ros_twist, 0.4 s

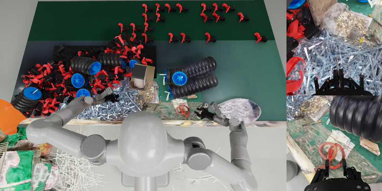R 273 -387 132, 47 68 -56, 75 -64 -15, 27. L 394 221 110, 39 -68 -62, -87 -50 0, 5. Camera 31 0 1281, 30 2 -95, 1 -100 -1

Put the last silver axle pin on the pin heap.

right_twist: {linear: {x: 0.000, y: 0.000, z: 0.000}, angular: {x: 0.00, y: 0.00, z: 0.00}}
right_gripper: {position: 0.028}
left_twist: {linear: {x: 0.002, y: 0.002, z: -0.031}, angular: {x: 0.00, y: 0.00, z: 0.00}}
left_gripper: {position: 0.001}
